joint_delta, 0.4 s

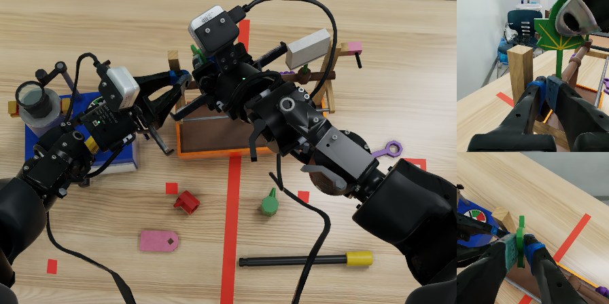R joints 53 21 -67 82 54 -14 -36, 418 41 234, 64 51 -58, 63 -78 0, 4. L joints -41 -27 72 37 -39 -30 -47, 415 66 185, 63 -78 1, -78 -63 0, 0. Camera 54 -15 910, 33 2 -94, 6 -100 0

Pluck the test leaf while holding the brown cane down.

R520507510533508481467496 L500500500500500500501500
